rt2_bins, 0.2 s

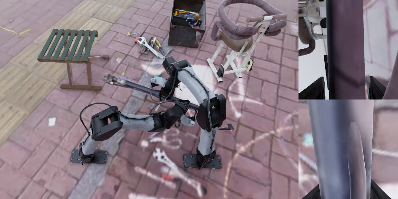R 307 -84 165, -10 35 -93, 95 -25 -19, 43. L 266 -214 152, 73 -61 -30, -20 22 -95, 49. Camera -183 -34 963, 51 2 -86, 4 -100 -1

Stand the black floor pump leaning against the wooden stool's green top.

0 128 128 128 128 128 128 255 131 130 127 128 128 128 124
